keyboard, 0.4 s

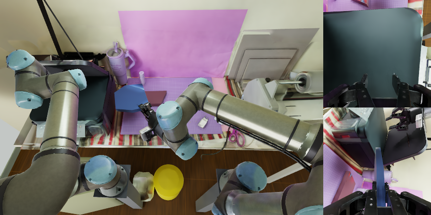R -96 665 443, -56 36 75, -21 -93 29, 17. L -490 716 543, 0 98 21, 2 21 -98, 53. Camera 974, -1 83 56, 100 2 0

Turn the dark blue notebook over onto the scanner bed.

R> a1 k15 e3 l4 x16 L> a9 r17 s8 i2 q2 j3 x1
